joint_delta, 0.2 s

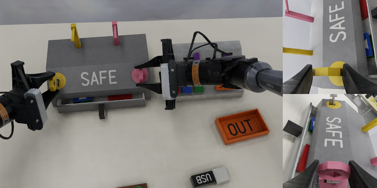R joints 10 129 -79 -83 -50 7, 443 20 108, 28 87 -40, 78 4 63, 36. L joints 12 108 -41 67 -53 44, 415 233 124, 74 -57 -36, -45 -3 -89, 38. Camera -16 37 729, 55 -2 -84, -4 -100 0

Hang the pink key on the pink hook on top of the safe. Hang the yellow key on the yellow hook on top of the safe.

R500500500500500500464 L450417516460600436462
